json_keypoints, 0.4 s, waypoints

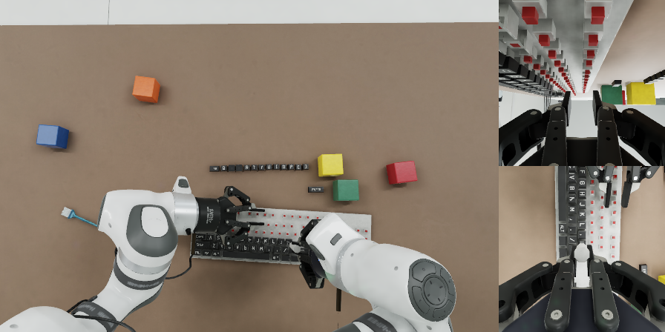R 362 -96 119, 3 34 -94, 100 -7 0, 15. L 426 -13 49, -6 -86 -50, 100 -7 0, 28. Camera 457 4 867, 11 0 -99, -1 -100 0
{"right": {"points": [359.2, -136.8, 231.8, 345.0, -94.3, 119.1, 379.9, -96.8, 119.2]}, "left": {"points": [432.9, 91.0, 109.5, 449.9, -14.3, 49.5, 402.2, -11.0, 49.3]}}

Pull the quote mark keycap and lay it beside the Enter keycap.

{"right": {"points": [359.2, -136.8, 231.8, 352.5, -94.9, 119.1, 372.4, -96.3, 119.2]}, "left": {"points": [391.0, 70.9, 124.8, 408.8, -31.2, 59.6, 360.7, -28.4, 59.9]}}
